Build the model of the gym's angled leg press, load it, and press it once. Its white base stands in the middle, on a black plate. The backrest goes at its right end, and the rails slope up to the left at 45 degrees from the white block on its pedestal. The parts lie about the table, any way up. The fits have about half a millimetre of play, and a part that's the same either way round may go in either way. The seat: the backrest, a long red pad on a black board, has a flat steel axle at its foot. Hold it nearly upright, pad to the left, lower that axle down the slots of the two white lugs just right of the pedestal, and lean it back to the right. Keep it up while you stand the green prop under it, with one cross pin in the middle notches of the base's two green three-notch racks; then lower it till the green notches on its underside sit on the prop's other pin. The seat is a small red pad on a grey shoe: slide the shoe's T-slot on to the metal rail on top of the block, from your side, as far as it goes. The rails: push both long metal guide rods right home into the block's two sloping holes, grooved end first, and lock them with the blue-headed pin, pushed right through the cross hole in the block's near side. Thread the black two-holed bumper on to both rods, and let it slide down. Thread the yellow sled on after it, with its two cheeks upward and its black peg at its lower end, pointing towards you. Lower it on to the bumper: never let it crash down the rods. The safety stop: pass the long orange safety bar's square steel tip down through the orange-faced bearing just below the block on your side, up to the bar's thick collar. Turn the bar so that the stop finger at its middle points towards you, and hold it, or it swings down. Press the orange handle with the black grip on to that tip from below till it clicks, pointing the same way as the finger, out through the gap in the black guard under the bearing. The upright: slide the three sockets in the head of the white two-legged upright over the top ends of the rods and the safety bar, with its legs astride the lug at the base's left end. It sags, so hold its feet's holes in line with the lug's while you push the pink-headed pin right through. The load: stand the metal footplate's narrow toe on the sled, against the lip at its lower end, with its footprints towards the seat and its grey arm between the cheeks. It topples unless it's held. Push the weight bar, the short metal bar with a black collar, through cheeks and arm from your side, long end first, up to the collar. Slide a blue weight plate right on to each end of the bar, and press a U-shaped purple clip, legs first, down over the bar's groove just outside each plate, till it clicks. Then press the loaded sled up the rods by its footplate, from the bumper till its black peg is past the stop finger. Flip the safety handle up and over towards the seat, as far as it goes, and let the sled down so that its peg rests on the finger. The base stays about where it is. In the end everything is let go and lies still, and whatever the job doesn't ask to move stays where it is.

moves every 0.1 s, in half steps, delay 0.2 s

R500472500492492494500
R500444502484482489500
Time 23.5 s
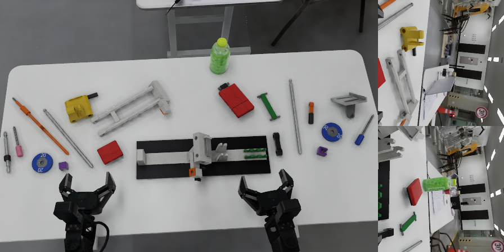C569 R554755323481513597598509518107e576714191 L436755324501512599599488500107e454717192

R500466532479472483493e601492531
R499514560473468479493e610504587
R495534602477468479487
R488534628483474485491
R489532642487482487488
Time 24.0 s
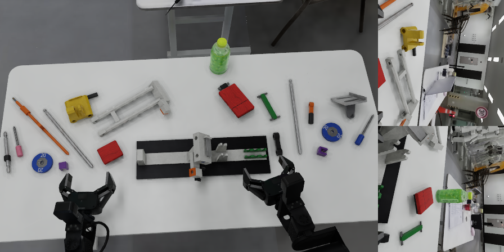C569 R553754328467532589594504533102e590713196 L436755324501512599599488500107e454717192

R487524644490486490492
R486518631492488492493
R482516617494490494500
R479514595496494496500
R478514581e473468597
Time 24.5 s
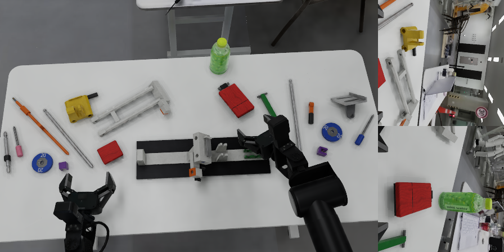C569 R550764361457548576587500550086e590713235 L436755324501512599599488500107e454717192

R486508545e487478555
R497500518
hold
hold
hold
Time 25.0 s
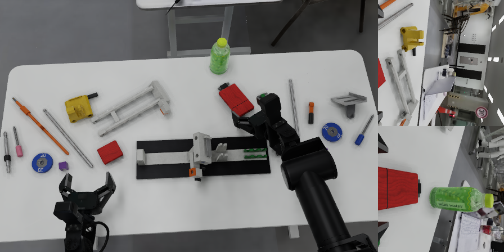C569 R547766374456549575586499551085e585708252 L436755324501512599599488500107e454717192

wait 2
R489512518
R480522537
R478520539498498502500
R484514535
R491510526
R489508519
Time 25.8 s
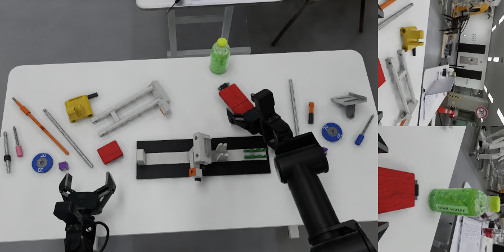C569 R544770379455550574585500552085e580705259 L436755324501512599599488500107e454717192

R495504512500500500460
R500502506500502500460
R502500502500502500460
R500500500500500500460
R500500500500500500460
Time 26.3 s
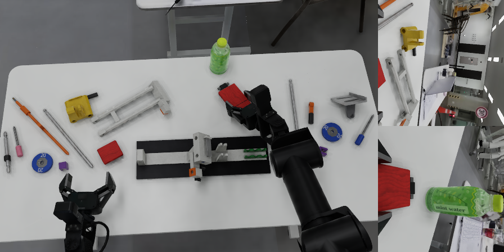C569 R542772383455550574586500552064e575701266 L436755324501512599599488500107e454717192

R502500500500500500460
R502490498
R502480496
R504452492e556518465
R505432488e570516461
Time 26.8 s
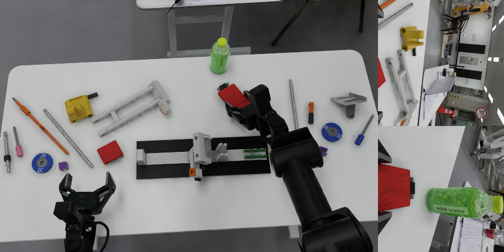C569 R542771382455550574586500552064e576701265 L436755324501512599599488500107e454717192

R499454488
R494484494
R500502496
hold
hold
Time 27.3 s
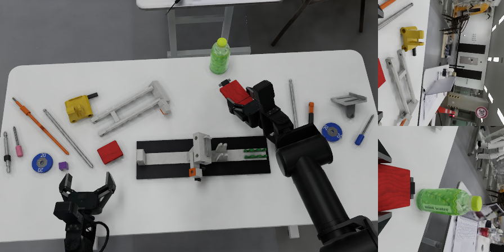C569 R542762381455550574586500552064e585704260 L436755324501512599599488500107e454717191

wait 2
R498474496494490490490 L518472495500506506500
R496448490489482481490 L536442492499514512500
R495424482489472471490 L575442484501518516490e454482456
R489430469488466467490 L601462477501520518490e446482459
R486434449484462461490 L629484472499522516473
R485434437482460459490 L635486474499520514478
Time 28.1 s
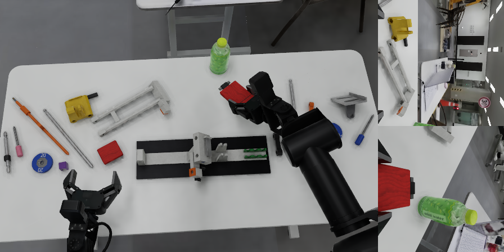C569 R542754376454563562577494564064e592699262 L445746322509512599600498492103e450715186

R481432427482458457490 L639490477499516512465e482494491
R484438423480456457490 L639492481499514512476e476498503
R482442421480456457490 L645500483499518514466
R486448423482458455490 L643498487499518512477
R485460427482458457490 L641502493499516512466e504514536
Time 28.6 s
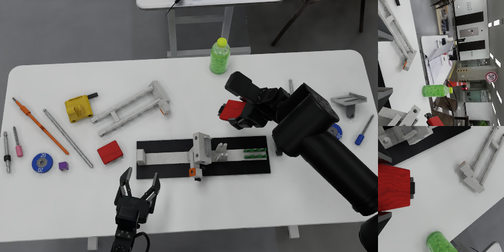C569 R538740356464588530544488589064e601684272 L478744317522515596597511477058e446714183

R489470433482458457490 L640504499501514512476e502518552
R494488454486462461490 L642510505501518514465
R494500466488466465490 L642516511499518512476
R499524482489476473490 L635520524501516512488e534520586
R500538494493484482490 L629524534501516514500e529516604
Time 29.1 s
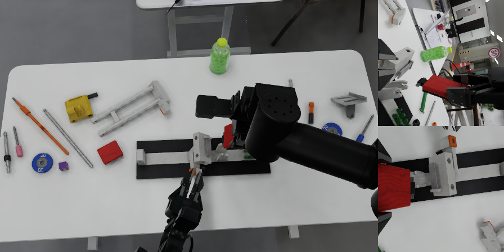C569 R535735338491599505507496600064e598666283 L513747316533519592590522463006e450717193

R504528500496492490490 L606526549501518516500
R502510502 L589526558501516512500
R500498504 L561528563502510508500
L545524562502508506500e515490597
L520510539e499492564
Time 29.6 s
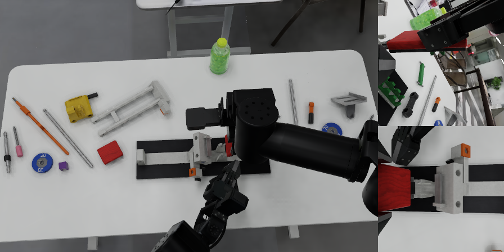C569 R535740336502600500497501600064e592663286 L539755326542524588582532452000e459720214

L505496520
hold
hold
hold
hold
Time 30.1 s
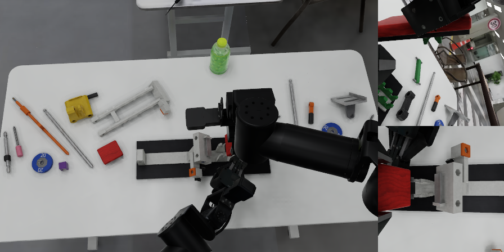C569 R535740336502600500496500600064e592663286 L543757332544524586580534450000e460719225

R496506500
R492512498500504500490
R492514498
R494510498
R498506500
R500504498
R502502500
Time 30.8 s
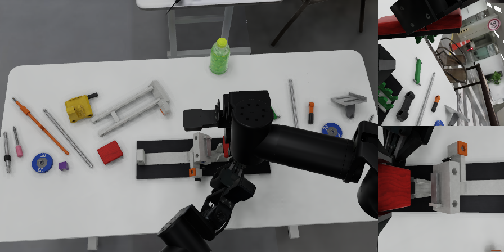C569 R534742336502600500498500600064e590664287 L543757332544524587580534450000e460719225

R502502502
R500502502
R498502502
R496504500
R496508500
R496512500
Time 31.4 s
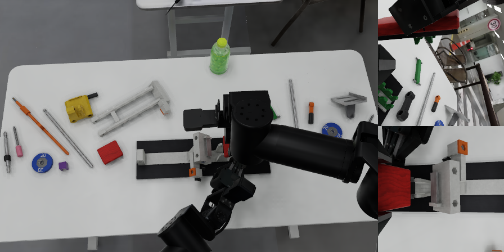C569 R534743336502600500498500600064e590665287 L543757332544524587580534450000e460719225

R496512500
R498508500
hold
hold
hold
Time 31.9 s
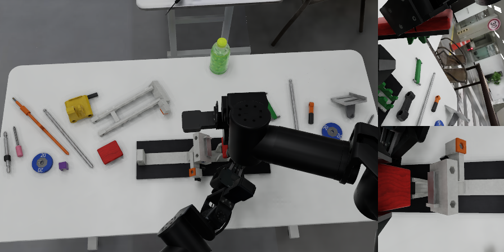C569 R533744336502600500498500600064e589666286 L543757332544524587580534450000e460719225

R498506500
R496510500
R496512500
R496510500
R498506500
hold
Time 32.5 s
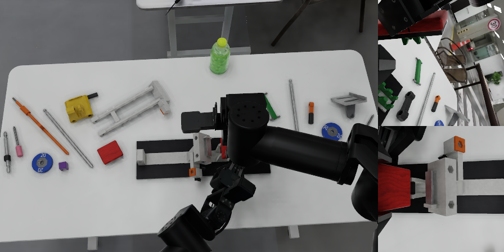C569 R532746336502600500498500600064e589667286 L543757332544524587580534450000e460719225

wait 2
R502502500502498504490 L500498498
R506502500502498510490 L498498498
R508504500501498514490
R510504500501500514490 Le475496525
R510504500501500514490 Le470494533
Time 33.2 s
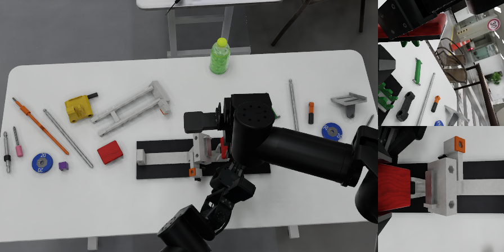C569 R533747336498600500497500600064e591668285 L543757332544524587580534450000e460719225

R508504500499500514490 L502494502
R506504500500500508490 L502496500
hold
L500504498
hold
